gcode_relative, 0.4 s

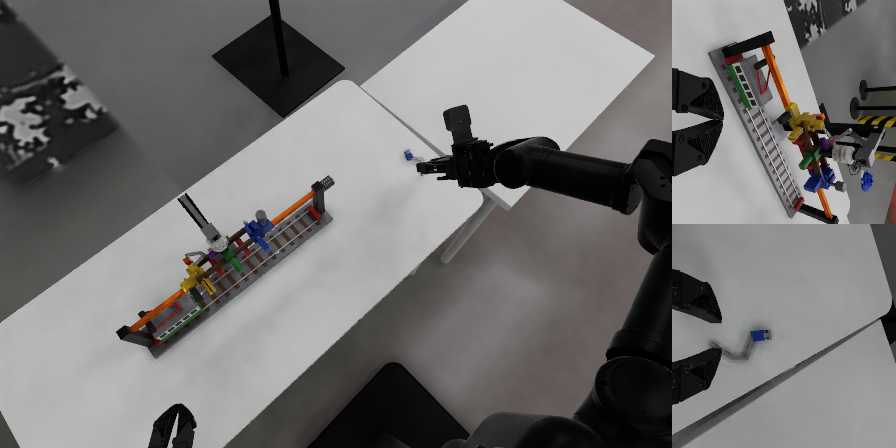R 491 -573 93, 55 -18 -81, -41 -91 -7, 25. L 413 220 271, 68 -47 -56, -59 -81 -3, 0. Camera 242 6 1053, 28 -27 -92, -69 -72 0

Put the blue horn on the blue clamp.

T1 G91 G1 X7.7 Y-22.7 Z-18.4 A0.6 B1.8 C-4.4 S24.5
T2 G91 G1 X-3.5 Y4.1 Z0.5 A-0.8 B1.0 C-0.1 S0.0
